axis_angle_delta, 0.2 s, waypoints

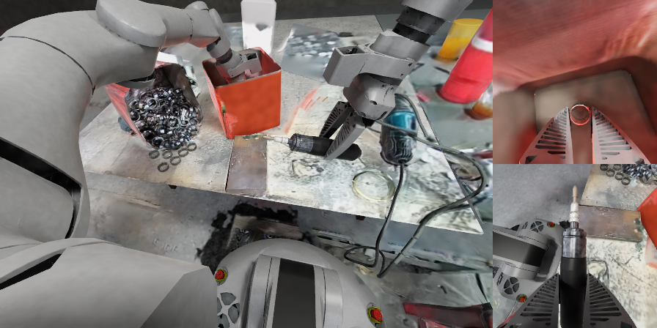R 402 -33 168, -11 32 -94, 96 28 -2, 46. L 745 230 50, 30 -24 -92, -91 -35 -21, 37. Base. Head 15 50. Camera 33 39 519, 62 23 -75, 23 -97 -10

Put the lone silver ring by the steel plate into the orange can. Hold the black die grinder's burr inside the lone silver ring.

right position: -0.3 1.1 -5.0; rotation: -0.72 -0.30 0.63 12.7; gripper: 2.9
left position: 0.0 0.0 0.0; rotation: -0.45 -0.25 0.86 0.1; gripper: 2.7
base: 0.0 0.0 0.0
